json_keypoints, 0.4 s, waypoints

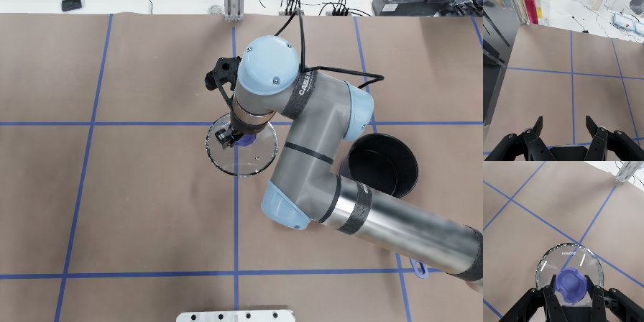R 495 -20 146, 14 9 -99, 56 -83 0, 62. L 388 897 263, 30 -12 -95, 1 -99 13, 88. Camera 183 5 786, 36 -3 -93, -2 -100 3
{"right": {"points": [478.0, -30.4, 264.1, 471.6, 14.4, 145.6, 517.8, -53.8, 145.9]}, "left": {"points": [352.3, 910.8, 376.7, 388.3, 843.4, 269.7, 387.2, 950.1, 256.2]}}

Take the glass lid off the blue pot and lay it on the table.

{"right": {"points": [480.2, -12.7, 184.2, 485.2, 16.3, 66.0, 508.9, -18.1, 66.0]}}
